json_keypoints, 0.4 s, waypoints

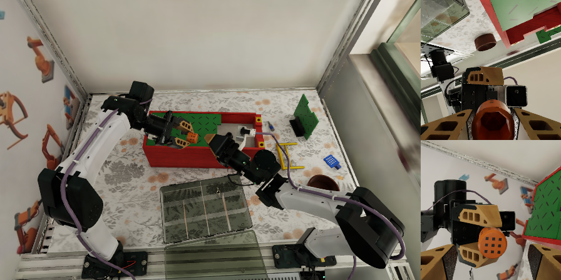R 298 -6 258, 63 77 11, 31 -12 -94, 59. L 315 56 255, -9 -87 -48, 90 -28 33, 31. Camera -102 16 879, 54 -3 -84, -5 -100 1
{"right": {"points": [222.0, -98.7, 245.8, 285.5, -1.5, 295.7, 309.6, -11.1, 221.1]}, "left": {"points": [325.5, 160.1, 313.1, 338.0, 48.6, 263.5, 292.0, 62.7, 246.5]}}

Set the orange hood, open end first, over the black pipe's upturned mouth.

{"right": {"points": [231.4, -59.3, 244.0, 295.5, 36.6, 296.2, 320.7, 27.3, 220.5]}, "left": {"points": [325.6, 160.1, 313.0, 324.1, 52.9, 258.2, 306.0, 58.5, 251.5]}}
